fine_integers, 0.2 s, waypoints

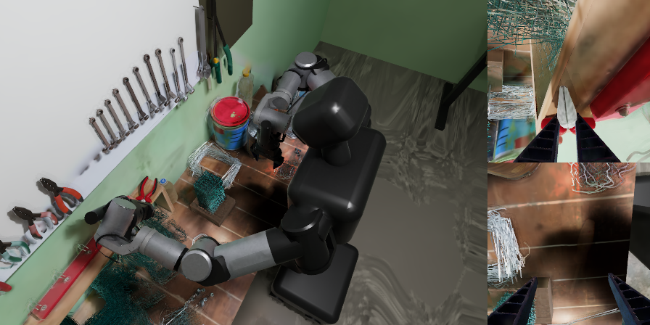R 248 -105 219, 0 -7 -100, -100 3 -1, 78. L 568 299 259, 35 -41 -84, 92 33 22, 18. Camera 41 475 1211, 25 -46 -85, -88 -48 0
24788,-10540,21892,21569,-22208,783,7768,56807,29922,25883,15508,20662,-1668,1845

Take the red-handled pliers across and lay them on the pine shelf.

24784,-10537,21896,21563,-22209,757,7786,56821,29993,25867,15466,20759,-1563,3114
